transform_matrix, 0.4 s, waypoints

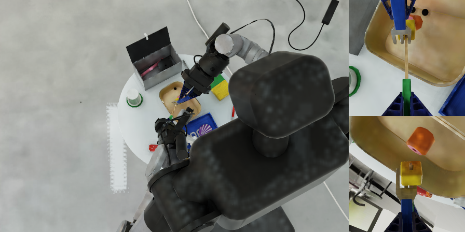R 336 21 114, -11 72 -69, -75 -52 -42, 12. L 291 95 89, 62 -32 -71, -75 -52 -41, 9. Camera -32 246 1377, 25 -13 -96, -47 -89 0
right matrix: 0.657 -0.746 -0.109 0.336 -0.469 -0.517 0.716 0.021 -0.590 -0.419 -0.690 0.114; gripper: 0.012
left matrix: 0.238 -0.746 0.622 0.291 -0.790 -0.521 -0.323 0.095 0.565 -0.414 -0.714 0.089; gripper: 0.009

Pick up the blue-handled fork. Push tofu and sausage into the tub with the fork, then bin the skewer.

right matrix: 0.654 -0.749 -0.109 0.340 -0.472 -0.516 0.715 0.014 -0.592 -0.416 -0.690 0.113; gripper: 0.000
left matrix: 0.241 -0.744 0.623 0.284 -0.788 -0.525 -0.322 0.104 0.567 -0.413 -0.713 0.092; gripper: 0.000
